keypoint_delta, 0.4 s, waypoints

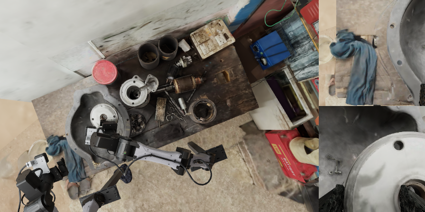R -260 1141 -36, -51 78 37, 18 -32 93, 52. L -458 1082 -194, -17 88 45, 94 1 34, 94. Camera 1404, 0 100 5, 100 0 0

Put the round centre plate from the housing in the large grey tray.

R463585501529502522506529448 L500500500
